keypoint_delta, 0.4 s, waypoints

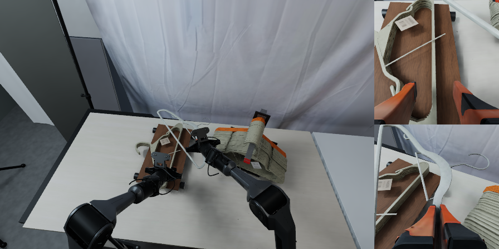R 74 789 579, -22 59 78, 96 -3 29, 6. L -71 832 451, 19 71 68, 97 -6 -21, 50. Camera 946, 2 75 66, 100 -2 0

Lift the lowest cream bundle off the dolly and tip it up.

R511488503503493505493494502 L509504513485503503493496499
